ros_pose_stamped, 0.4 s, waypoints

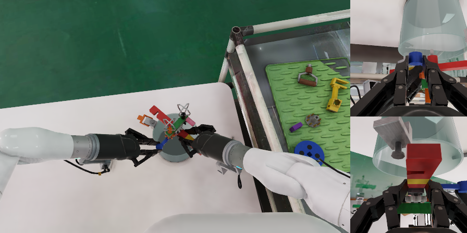R 547 -27 164, 47 53 -71, -75 66 1, 26. L 502 58 171, 22 -67 -71, 94 33 -1, 21. Camera 235 -3 1037, 40 1 -92, 2 -100 0
right_pose: {position: {x: 0.5472, y: -0.0265, z: 0.1645}, orientation: {x: -0.377, y: 0.844, z: 0.161, w: 0.348}}
right_gripper: {position: 0.0259}
left_pose: {position: {x: 0.5017, y: 0.0580, z: 0.1707}, orientation: {x: 0.532, y: 0.755, z: -0.227, w: 0.309}}
left_gripper: {position: 0.0214}

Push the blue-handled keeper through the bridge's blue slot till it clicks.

right_pose: {position: {x: 0.5471, y: -0.0260, z: 0.1650}, orientation: {x: -0.377, y: 0.843, z: 0.162, w: 0.349}}
right_gripper: {position: 0.0000}
left_pose: {position: {x: 0.5126, y: 0.0493, z: 0.1701}, orientation: {x: 0.532, y: 0.755, z: -0.226, w: 0.310}}
left_gripper: {position: 0.0000}
